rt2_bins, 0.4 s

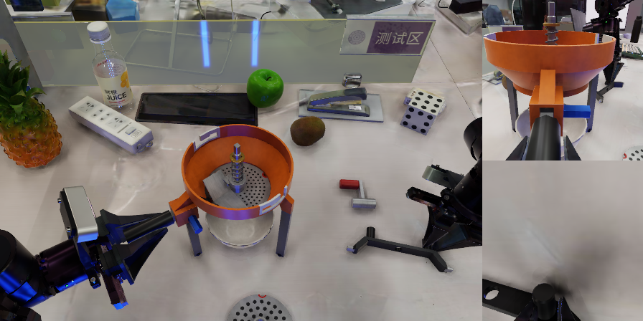R 388 -336 21, -19 31 -93, -25 -93 -26, 13. L 363 87 126, 47 -88 4, -88 -47 -1, 20. Camera 71 -26 604, 65 -1 -76, -1 -100 0

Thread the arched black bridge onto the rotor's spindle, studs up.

0 128 128 127 128 128 126 255 128 128 128 128 128 128 255
